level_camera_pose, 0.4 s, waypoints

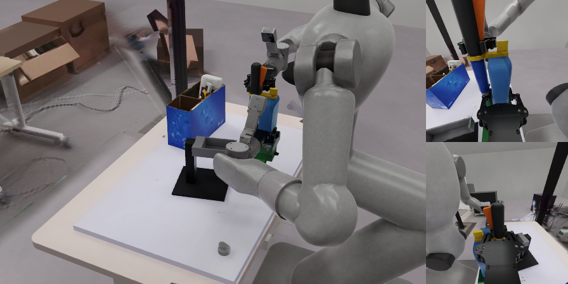R 125 619 1263, -39 -1 -92, -92 0 39, 29. L 158 738 1222, 39 17 91, 92 0 -39, 47. Camera 935, 0 54 84, 100 0 0
R531655566461499408408500539029 L540685556539517591592500461047

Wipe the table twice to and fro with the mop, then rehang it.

R530655561461499408408500539000 L538685550538517591592500461002
